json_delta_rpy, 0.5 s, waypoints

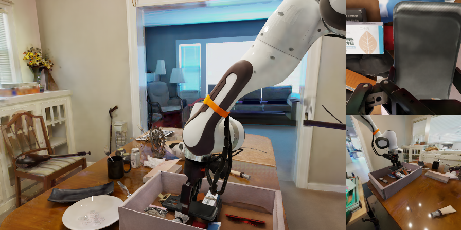R 478 -80 99, 10 11 -99, -11 99 10, 78. Camera 197 548 539, 47 -86 -19, -88 -48 -1

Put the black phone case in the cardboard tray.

{"arm": {"position": {"x": 0.4, "y": 4.3, "z": -34.8}, "rotation": {"roll": 0.3, "pitch": -0.7, "yaw": 0.4}, "grip": 0.43}}
